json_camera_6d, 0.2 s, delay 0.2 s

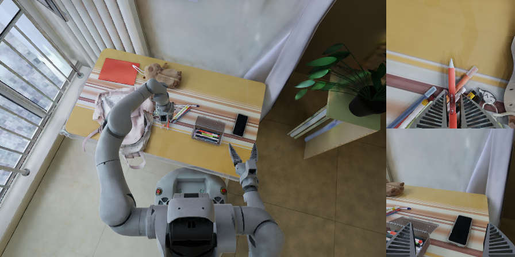R 255 89 1115, -1 -75 66, 100 -1 0, 119. L -159 -61 1341, -1 32 95, -100 1 -2, 22. Camera 1277, 1 -33 -94
{"right": {"position": [0.255, 0.089, 1.115], "rotation": [-0.001, -0.663, -0.749, 1.000, -0.006, 0.004], "gripper": 0.119}, "left": {"position": [-0.159, -0.061, 1.341], "rotation": [0.015, 0.946, -0.324, -1.000, 0.010, -0.015], "gripper": 0.022}}

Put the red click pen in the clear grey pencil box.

{"right": {"position": [0.255, 0.089, 1.115], "rotation": [-0.001, -0.663, -0.749, 1.000, -0.006, 0.004], "gripper": 0.119}, "left": {"position": [-0.158, -0.060, 1.346], "rotation": [0.015, 0.947, -0.321, -1.000, 0.010, -0.017], "gripper": 0.023}}
